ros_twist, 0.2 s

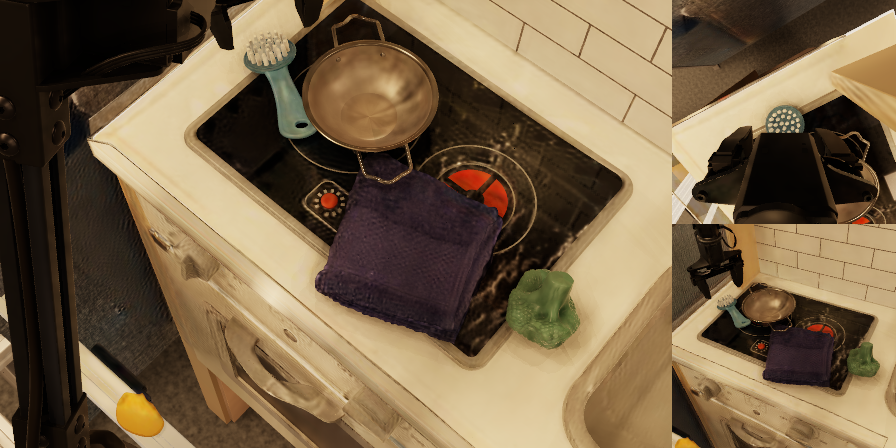R 331 183 56, 2 1 -100, 87 -49 1, 56. Camera 16 -158 612, 35 30 -89, 65 -76 0

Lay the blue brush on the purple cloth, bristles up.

twist: {linear: {x: 0.002, y: -0.006, z: -0.103}, angular: {x: 0.00, y: 0.00, z: 0.01}}
gripper: {position: 0.056}
